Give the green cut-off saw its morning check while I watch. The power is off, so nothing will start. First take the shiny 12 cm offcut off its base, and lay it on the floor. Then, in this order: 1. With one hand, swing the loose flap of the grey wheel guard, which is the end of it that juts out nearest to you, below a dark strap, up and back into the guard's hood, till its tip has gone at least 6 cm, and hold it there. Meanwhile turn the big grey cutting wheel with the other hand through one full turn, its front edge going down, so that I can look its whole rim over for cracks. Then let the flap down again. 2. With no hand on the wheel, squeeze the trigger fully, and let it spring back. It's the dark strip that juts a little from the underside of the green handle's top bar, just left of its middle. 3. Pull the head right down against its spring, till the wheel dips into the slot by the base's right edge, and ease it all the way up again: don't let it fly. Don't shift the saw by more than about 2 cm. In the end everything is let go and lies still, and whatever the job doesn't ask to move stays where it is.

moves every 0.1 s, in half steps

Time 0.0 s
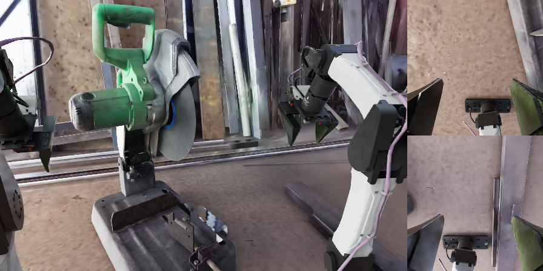C520 R571570429488589545597500526087 L400568380486587547596501527087

R477512485500496500476
R454524472502492501476
R453522468504492501485
R448512465510494503500
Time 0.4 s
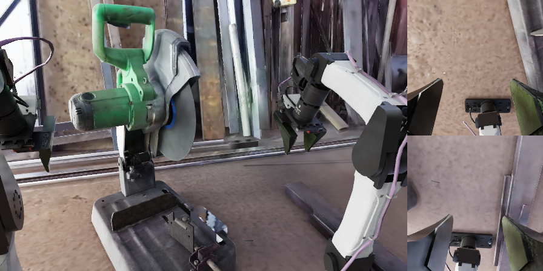C520 R564575425485590540595502532063 L400568380486587547596501527087

R447508466513496504500
R436518461512494503500
R455512475510500503500
R458512478510502503500
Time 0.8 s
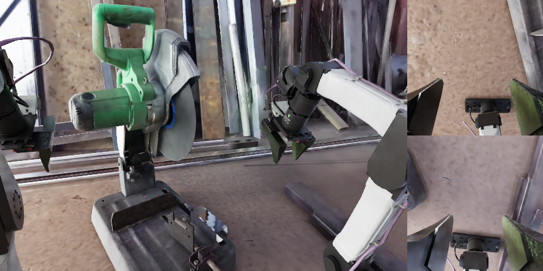C520 R555580419482589541593502538063 L400568380486587547596501527087

R453514476512500503500
R439522464510496503500
R458510474509500505500
R458510478511502505500
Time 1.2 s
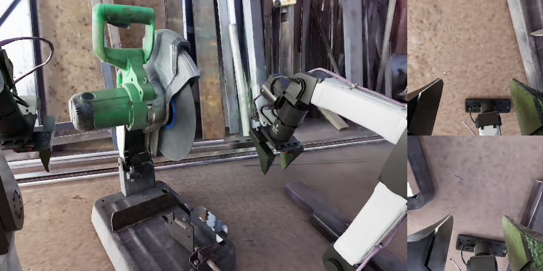C520 R546584413479589540590502543063 L400568380486587547596501527087

R453514476511502505500
R439524464511496505500
R456512477509500505500
R457512482511504505500
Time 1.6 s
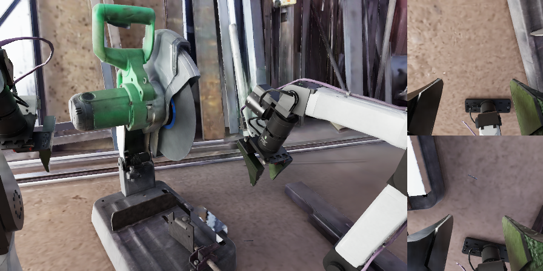C520 R537589407477589540588501548063 L400568380486587547596501527087

R452512480510502507500
R439522466511498505500
R456512477509500507500
R455512481510502507500
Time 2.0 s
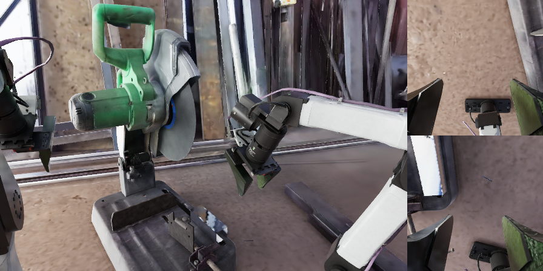C520 R528594401474588540585501553063 L400568380486587547596501527087

R449516482510502507500
R436526470509498505500
R451520482507500504500
R449526488507502504500
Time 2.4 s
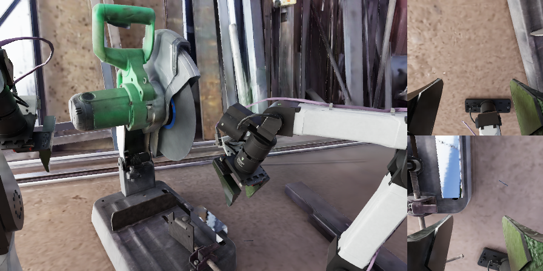C520 R520597396470586541582502557063 L400568380486587547596501527087

R449530488507502504500
R443532482507498504500
R448530485505500504500
R460528501505502504500
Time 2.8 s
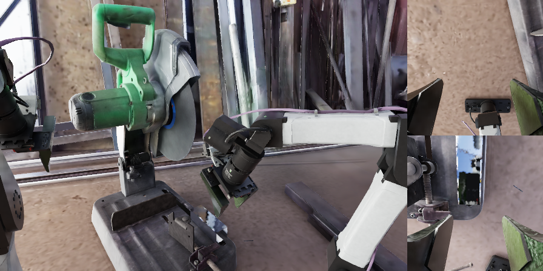C520 R512603392468586540580502560063 L400568380486587547596501527087

R471526513505504504500
R481524517506504502500
R485520517506504502500
R487516515506504502500
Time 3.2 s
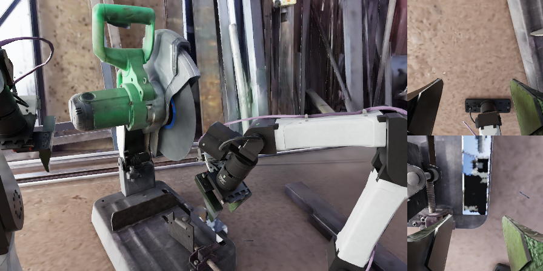C520 R509607393467585541580503560063 L400568380486587547596501527087

R489516516506504500500
R490518514504504499500
R492518514504504499500
R494516513
